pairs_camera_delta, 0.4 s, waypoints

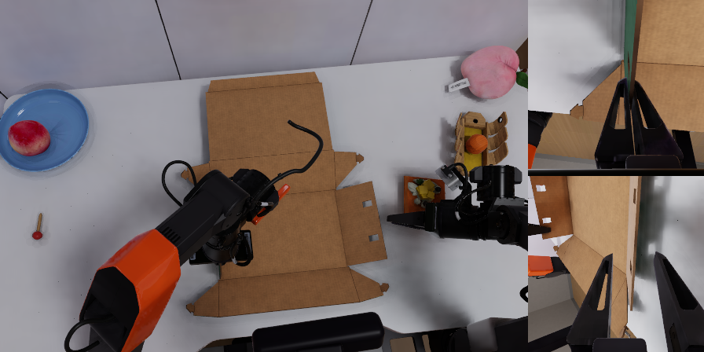R 251 84 828, -84 1 54, 53 24 82, 31. L -80 156 791, -10 49 87, 99 -5 14, 3. Camera 870, 0 -34 -94

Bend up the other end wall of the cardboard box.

R: position x=-6 y=+0 z=+4 rotation rx=+0.2 ry=+0.5 rz=+0.4 grip=-1 | L: position x=+0 y=+0 z=+0 grip=-3
